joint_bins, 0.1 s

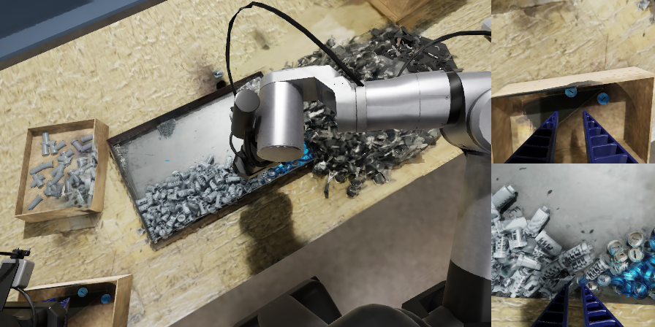R joints 62 -159 -80 -99 -114 67 -32, 389 -124 60, 9 8 -99, -1 -100 -9, 15. L joints -15 96 7 -115 99 84 88, 344 349 96, 24 -14 -96, -50 -86 0, 28. Camera 235 3 757, 25 -15 -96, -50 -87 1

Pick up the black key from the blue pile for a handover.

123 132 138 123 141 133 133 34 128 128 128 128 128 128 128 68
